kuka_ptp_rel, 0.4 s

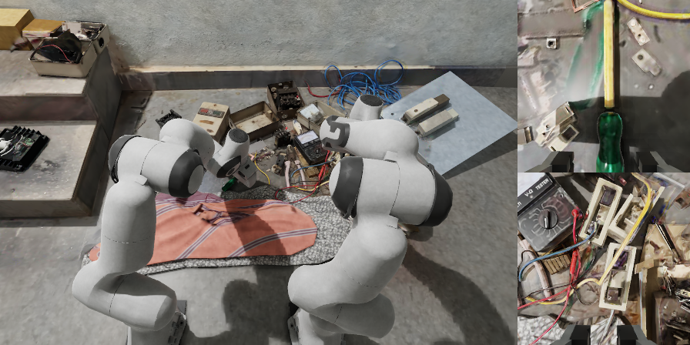R joints -21 11 8 -124 -2 135 43, 541 -387 208, 0 0 -100, -18 -98 0, 17. L joints -18 34 -3 -118 20 152 44, 549 46 44, 7 11 -99, -60 -79 -13, 43. Camera -179 -43 1141, 56 -1 -83, 2 -100 3

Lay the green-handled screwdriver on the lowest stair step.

R: GRIP(18.6)
L: PTP_REL {A1 -0.35, A2 1.50, A3 0.41, A4 0.47, A5 0.57, A6 0.98, A7 -0.79}
L: GRIP(44.2)
